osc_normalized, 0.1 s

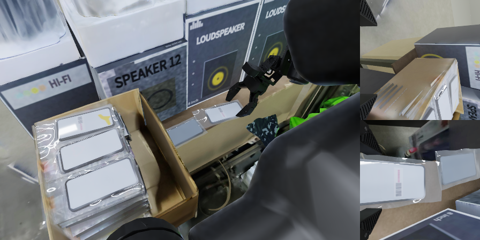R 483 -295 25, 11 58 -81, 98 -19 -1, 91. L 265 548 254, 71 -42 -57, -49 -87 4, 108. Camera 15 210 778, 55 -29 -78, -50 -87 -2

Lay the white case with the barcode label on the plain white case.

[-0.002, 0.004, -0.005, 0.000, 0.000, 0.000, -0.69, 0.000, 0.000, 0.000, 0.000, 0.000, 0.000, -1.00]
